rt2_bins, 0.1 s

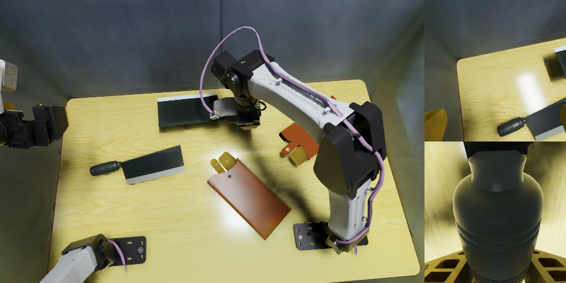R 353 -113 54, 1 -19 -98, 100 -2 1, 36. L 294 337 303, 65 -8 -76, -15 -99 -3, 91. Camera 94 17 697, 28 -2 -96, -7 -100 0

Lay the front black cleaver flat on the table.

0 128 128 125 127 128 127 255 129 130 129 127 131 131 7
